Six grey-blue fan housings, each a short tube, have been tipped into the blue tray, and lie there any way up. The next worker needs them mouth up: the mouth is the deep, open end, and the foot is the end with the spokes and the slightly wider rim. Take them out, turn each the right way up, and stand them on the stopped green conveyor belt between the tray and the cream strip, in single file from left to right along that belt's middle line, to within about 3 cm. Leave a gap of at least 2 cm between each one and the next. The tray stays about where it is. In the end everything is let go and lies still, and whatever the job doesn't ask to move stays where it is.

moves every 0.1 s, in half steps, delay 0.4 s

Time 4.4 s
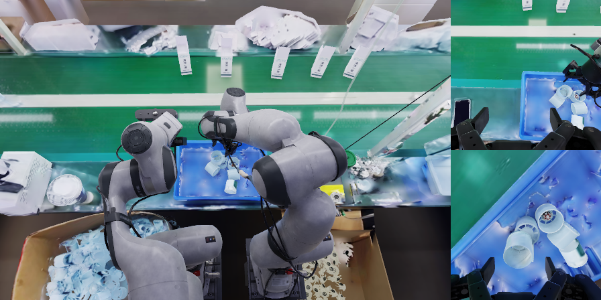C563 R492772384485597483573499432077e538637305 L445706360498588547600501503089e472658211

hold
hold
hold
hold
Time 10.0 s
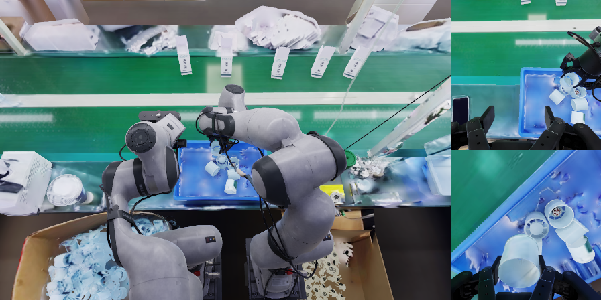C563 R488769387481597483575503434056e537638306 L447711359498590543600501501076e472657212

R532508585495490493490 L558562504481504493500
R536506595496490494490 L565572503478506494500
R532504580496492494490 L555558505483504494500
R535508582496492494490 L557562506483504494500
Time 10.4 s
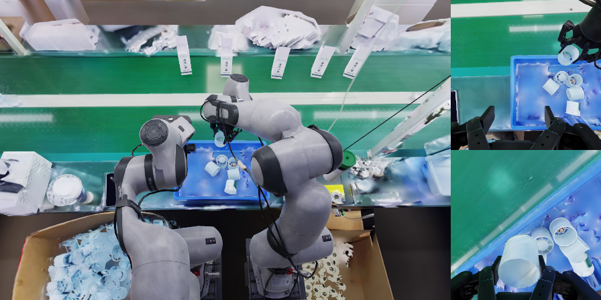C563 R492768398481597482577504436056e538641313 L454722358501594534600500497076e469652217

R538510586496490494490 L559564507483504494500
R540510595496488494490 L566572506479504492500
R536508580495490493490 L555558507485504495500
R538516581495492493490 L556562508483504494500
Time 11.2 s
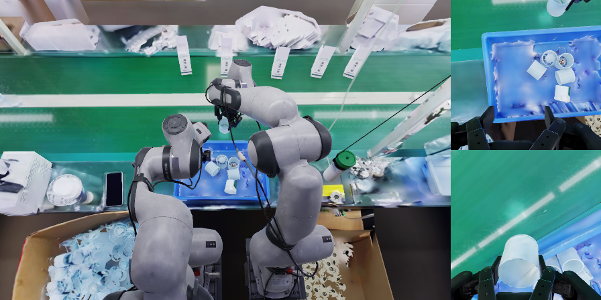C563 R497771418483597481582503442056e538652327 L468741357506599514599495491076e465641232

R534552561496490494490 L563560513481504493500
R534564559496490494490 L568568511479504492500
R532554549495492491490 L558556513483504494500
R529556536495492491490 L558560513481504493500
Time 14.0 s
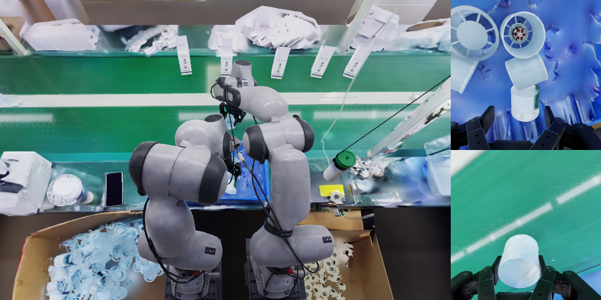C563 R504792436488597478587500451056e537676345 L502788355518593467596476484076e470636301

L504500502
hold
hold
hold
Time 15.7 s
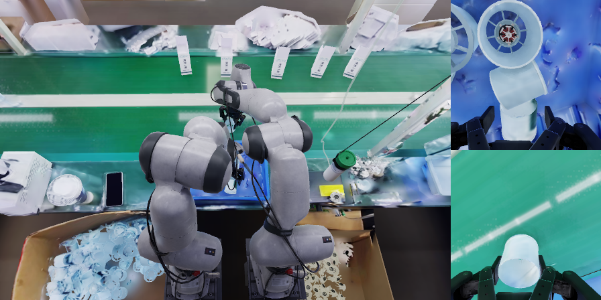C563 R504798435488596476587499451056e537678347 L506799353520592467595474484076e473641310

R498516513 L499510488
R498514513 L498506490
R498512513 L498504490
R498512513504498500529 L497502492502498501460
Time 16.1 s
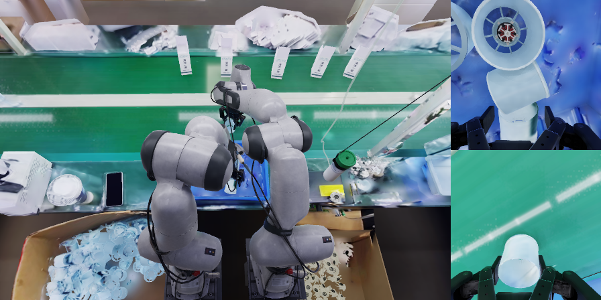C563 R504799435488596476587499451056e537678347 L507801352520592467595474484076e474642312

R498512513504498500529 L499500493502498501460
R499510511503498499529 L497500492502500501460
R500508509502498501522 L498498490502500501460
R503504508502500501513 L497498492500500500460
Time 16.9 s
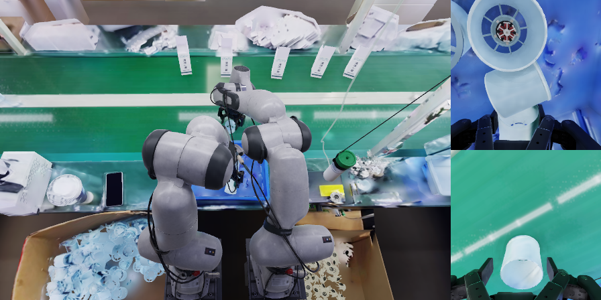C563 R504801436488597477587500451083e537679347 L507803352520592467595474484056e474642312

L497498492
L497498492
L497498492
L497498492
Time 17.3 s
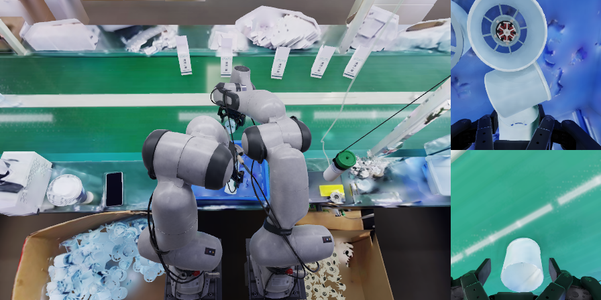C563 R504801436488597478587500451086e537680347 L507803352520592467595474484056e474642312

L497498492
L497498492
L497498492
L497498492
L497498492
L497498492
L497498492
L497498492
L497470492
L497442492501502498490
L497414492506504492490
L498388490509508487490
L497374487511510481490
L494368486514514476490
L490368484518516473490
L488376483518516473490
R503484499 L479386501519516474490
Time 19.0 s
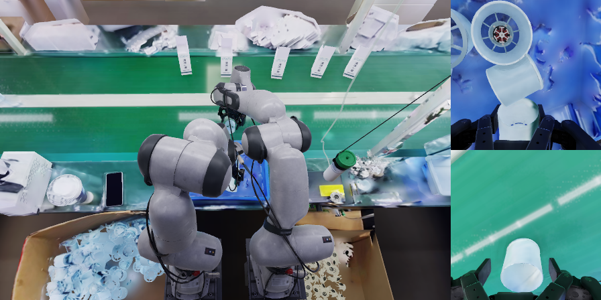C563 R504801436488597478587500451086e537680347 L508795353523593470594471481056e472639305

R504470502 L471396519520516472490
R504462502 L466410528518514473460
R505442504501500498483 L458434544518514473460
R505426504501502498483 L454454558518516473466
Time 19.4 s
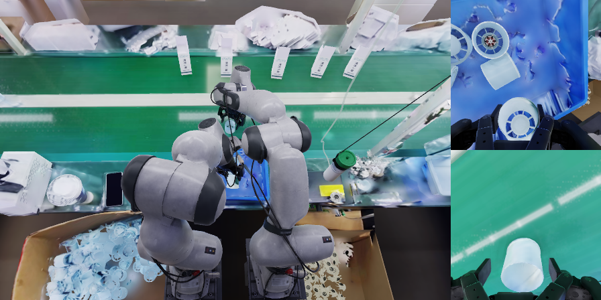C563 R504801436487597478587500451086e537680347 L508780354532592477588462471052e469633289

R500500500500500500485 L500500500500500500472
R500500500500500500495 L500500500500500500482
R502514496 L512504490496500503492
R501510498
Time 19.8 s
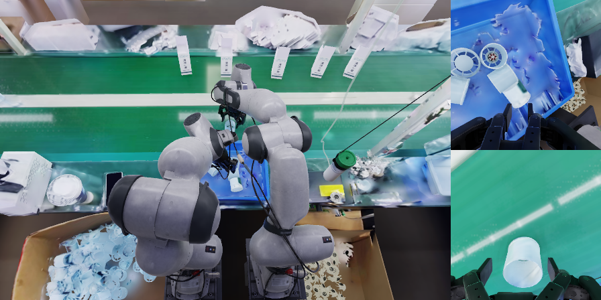C563 R504798437487597478587500451083e537679347 L505770358541590484581457461028e466631280

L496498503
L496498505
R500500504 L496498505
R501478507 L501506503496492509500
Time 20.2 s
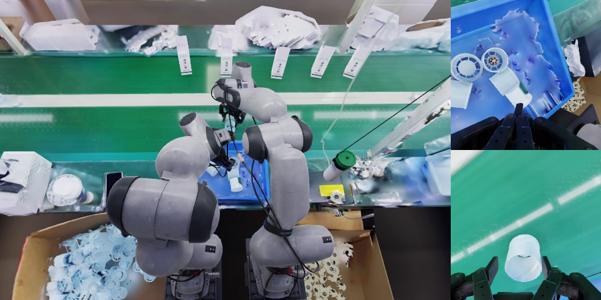C563 R504796437487597478587500451068e537678347 L503769360543589486579455457000e465631280

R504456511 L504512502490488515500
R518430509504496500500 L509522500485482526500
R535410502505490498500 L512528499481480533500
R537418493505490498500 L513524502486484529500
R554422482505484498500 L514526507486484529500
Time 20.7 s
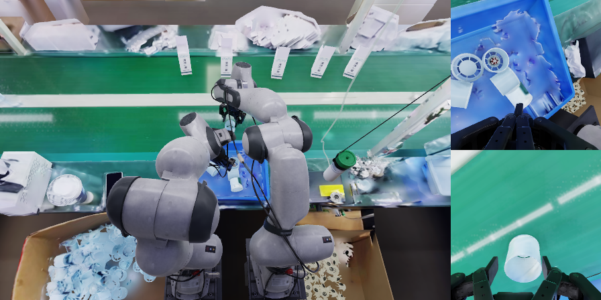C563 R504796438487597478587501451068e537678347 L503769360543590487580456459000e466631280

R566432470506480496500 L512528508485482531500
R566446466507480495500 L509524509486482529500
R577448462508478493500 L513526509488482530500
R584448461511476492500 L513528509487480531500
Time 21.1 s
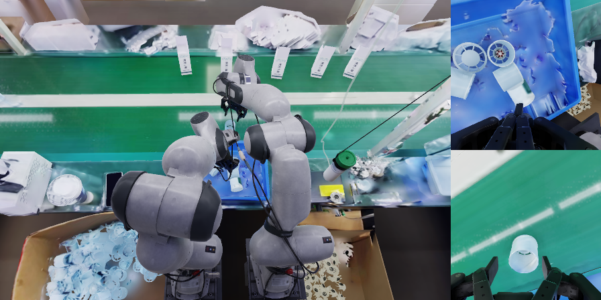C563 R507786441487597481589503454068e538674345 L505772359532593484588464470000e467631282

R578456463512478490500 L512526508489482528500
R584456461513476491500 L513526509489482530540
R586454460513474491500 L512528508489480532540
R577460462513476491500 L510524507489482530540
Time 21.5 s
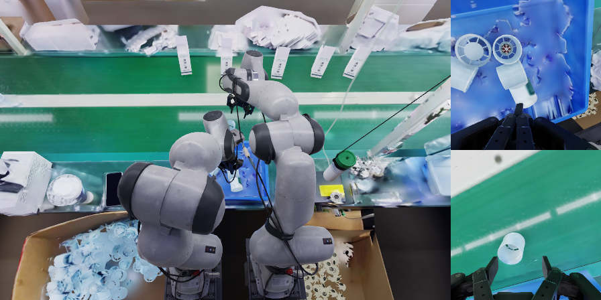C563 R516779440488598483593506463068e542667341 L506775359521596480595475480000e469632287

R581456462514476489500 L513524506489480532540
R586456462514474489500 L512524503488480534540
R577460462512476488500 L508520502489482532540
R577458462512476490500 L508520502489482532537
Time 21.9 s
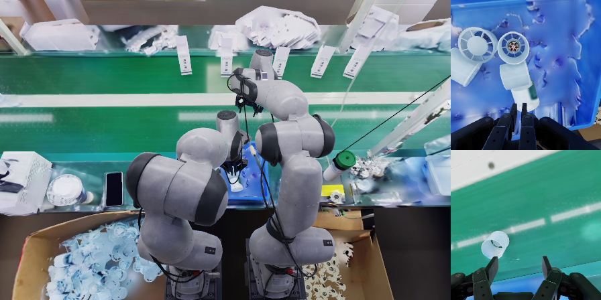C563 R525774438490599487596506472068e545660336 L508779359511597478598486489012e471633291

R573460465512478490500 L505518503489484530528
R567464468512478490500 L503516504490484529519
R557470470510482489500 L500512504492488525509
R546474474509484491500 L497510505493490523500
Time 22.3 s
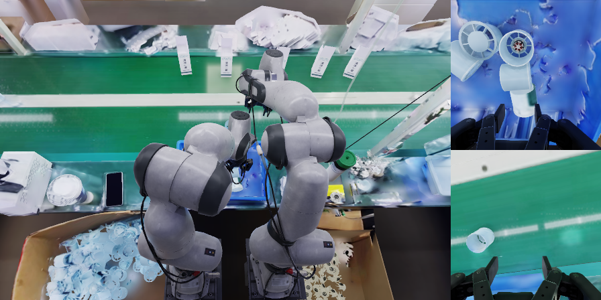C563 R538768435493599493599506484068e548653330 L511783359499597475600501501053e473636298

R538478476507486490500 L496508505494492522500
R533480478506488492500 L495506506495492520500
R529482481506490492500 L493504505495494520500
R529482483506490492500 L490502506496496518500
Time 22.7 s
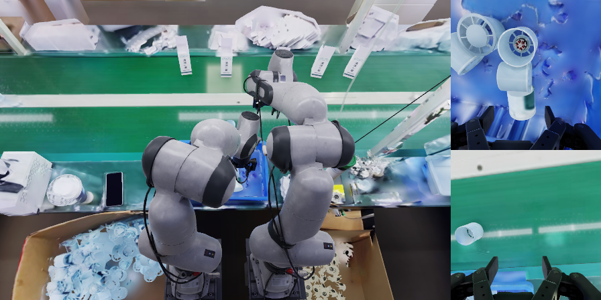C563 R547764432495600496600505493068e550649325 L513786358491595472599512509077e476638303

R529484483504490491500 L489502508496496518500
R528484485504490491500 L488502507497496516500
R525484486504492491500 L488502507497496516500
R520486487504494491500 L485500508496498513500
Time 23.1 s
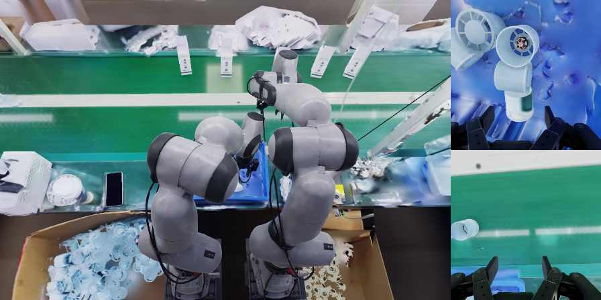C563 R550762431496600498600504497068e551647322 L514787358487595470598517512076e477639306

R515488487504494493500 L485496508497500512500
R512490488504496493500 L484496510497500510500
R512492490504496493500 L482494509497500510500
R512494490504496493500 L483494507497500510500
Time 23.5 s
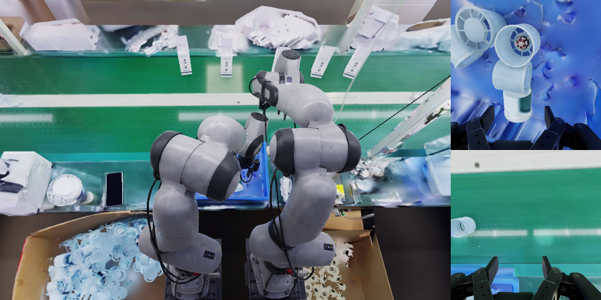C563 R553761430497600499600503500068e551646321 L515788358484594469596522515076e478641308

R510494489504496493500 L488494507498502508500
R507492490503498495500 L493498505
R504494493
R502494496
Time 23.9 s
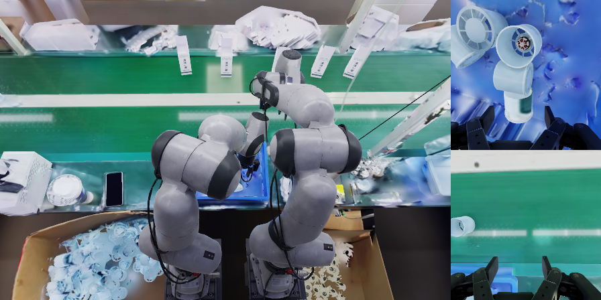C563 R554760430497600499600503500068e551645320 L514788358482593468596524515076e479641309

hold
hold
R498504504
R498504504
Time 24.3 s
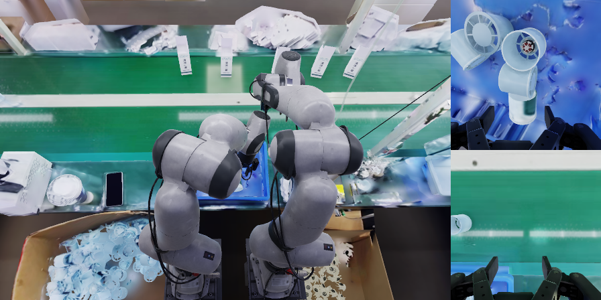C563 R555759429500600500600500502068e551644319 L513788359479592468595527514076e479642309

R496504503
R496504503
R498504504
R498502504
R500502504
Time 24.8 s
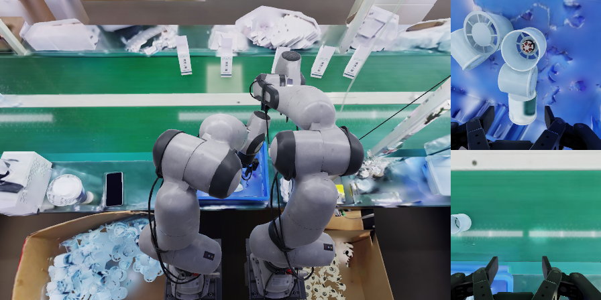C563 R555759428500600501600500502068e551644318 L513788359479592468595527514076e479642310

R500502504
R500502504
R500502504
R500502504
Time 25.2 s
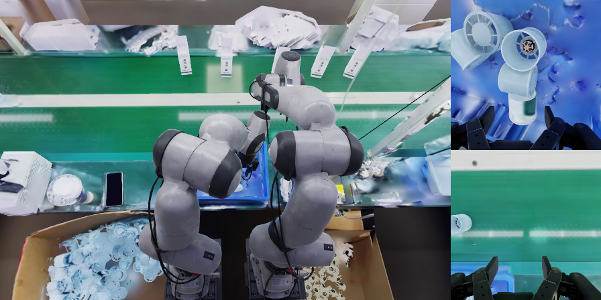C563 R555759428500600501600500501068e551644318 L513788359479592468595527514076e479642310

R500502504
R500502504
hold
hold
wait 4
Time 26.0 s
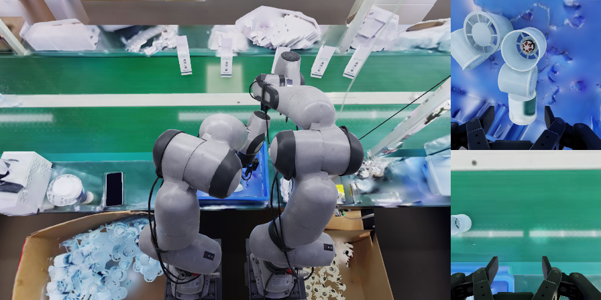C563 R555759428500600500600500501068e551644318 L513788359479592468595527514076e479642310

hold
hold
L495520491
L492540485
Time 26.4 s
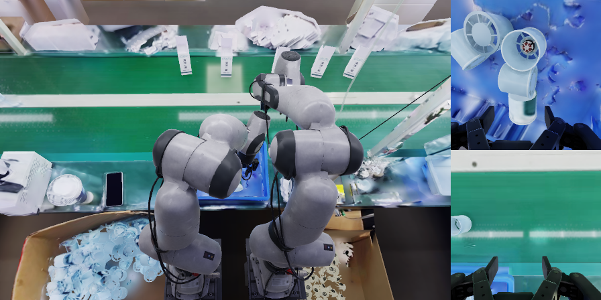C563 R555759429500600501600500501068e551644319 L513788359479592468595527514076e479642310

L492544485
L491552487
L492554489503498499500
L495552493
L495548493
L498542495
L499532497
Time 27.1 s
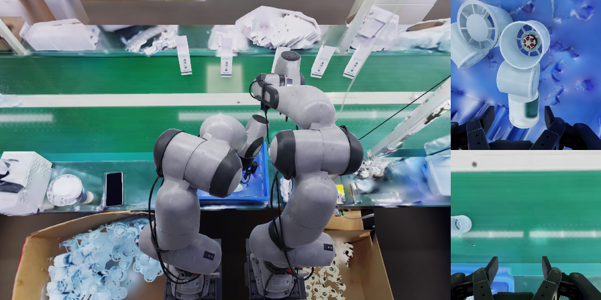C563 R555759429500600501600500501068e551644319 L511792356479592467595527514076e480642311

L500530500
L500530500
L498532499
L499532497
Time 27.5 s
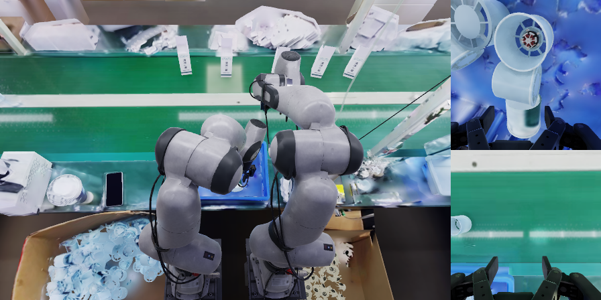C563 R555759429500600501600500501068e551644319 L510796355479592467595527514076e480644313

L501528498
L502526501
L502522501
L502520501
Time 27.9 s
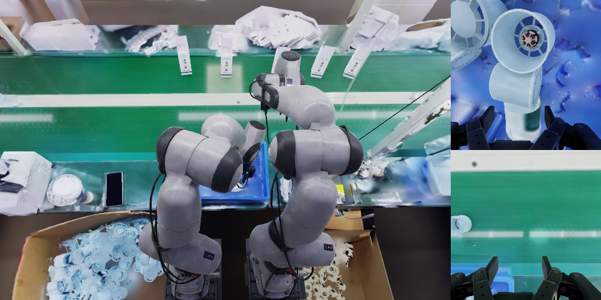C563 R555759429500600501600500501068e551644319 L510798354479592468595527514076e480644314

L502518501502496501460
L503518504502496501460
L503516504502498501460
L504516502502498501460
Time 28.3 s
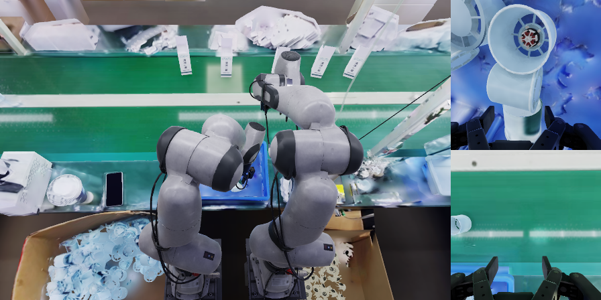C563 R555759429500600500600500501068e551644319 L509800354479592467595527514076e481645314

L502512501500500500460
L502512501500500500460
L502512501500500500460
L502512501
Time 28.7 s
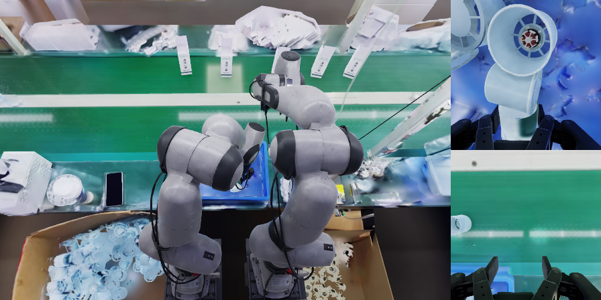C563 R555759429500600500600500501068e551644319 L509800354479592468595527515055e481645315

L502512501
L502512501
L502512501
L502512501
L502512501
L502512501
L502512501
L502512501
L502512501
L502512501
L502512501
L502486501
L502458501501500498490
L504428502502508487490
L504400500500514478490
L501398494499516475490
L496390485499520470490
L493388479500524464490
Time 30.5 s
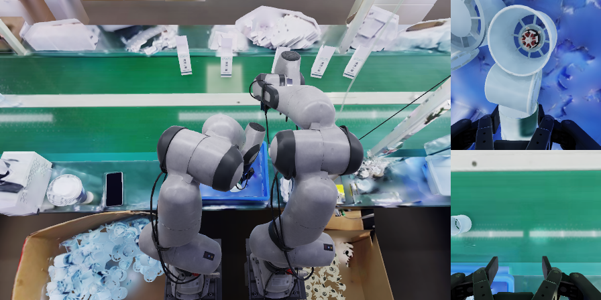C563 R555759429500600500600500501068e551644319 L510800354479593468595526515055e480644314

L494384475501530458490
L494380475501532456490
L489386490504534455490
L486394506506536456490
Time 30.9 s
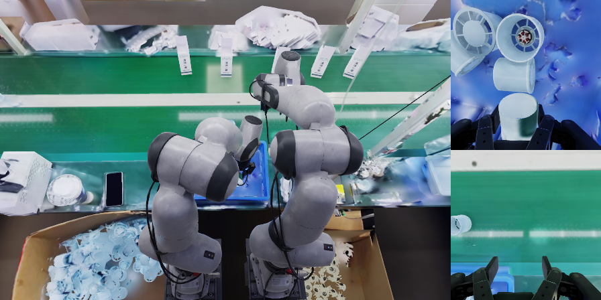C563 R555759429500600500600500501068e551644319 L511789357488595472599515507055e477639305

L479416530509536455490
L473436547509534455490
L471458559510534453490
L474472567510534453490
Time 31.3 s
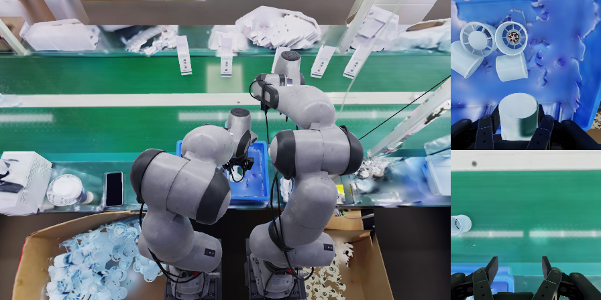C563 R555759429500600500600500501068e551644319 L511775358503597475600495492055e472634292

L480482577512536453490
L485490584514536453490
L490496589514534453490
L491500591516534454490
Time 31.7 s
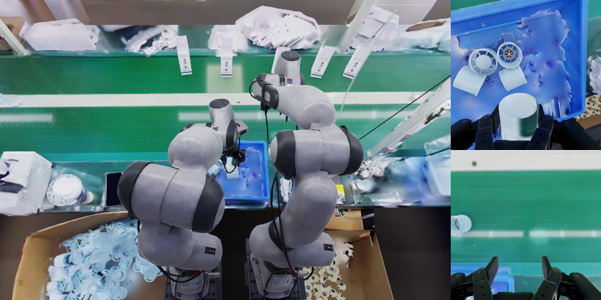C563 R555759429500600500600500501068e551644319 L505768367519596480594477475055e468632287

L490500593517534452490
L490500593519534452490
L491498596521534452490
L490496598522532451490
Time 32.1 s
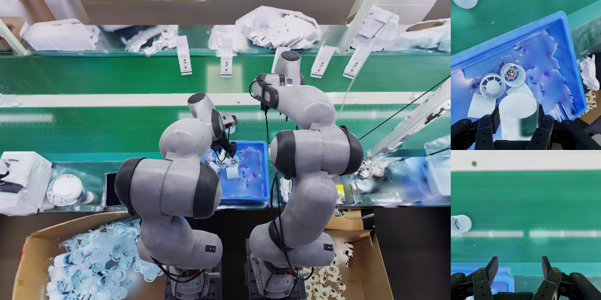C563 R555759429500600500600500501068e551644319 L500767378534593485583463458055e466633293

R478508482500510500500 L492494598524532452490
R457518465500520500500 L491494600526530451490
R436528449500530500500 L494492595527528455490
R424534438503536499500 L494492589526524457490
